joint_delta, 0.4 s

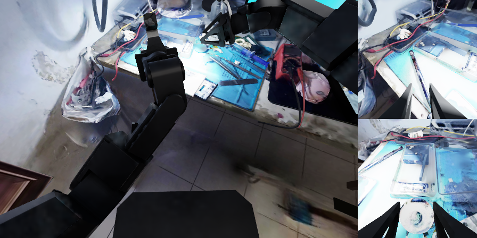R joints -68 22 66 -39 -59 61 22, 725 -73 55, 20 84 -50, 97 -25 -4, 46. L joints 25 0 -39 101 -24 49 -75, 607 89 67, 87 25 -43, 27 -96 -1, 24. Torso joints 180. Base. Camera 219 23 374, 51 -1 -86, -2 -100 0

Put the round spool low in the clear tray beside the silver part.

R540501474442507456451496 L500500500500500500500501
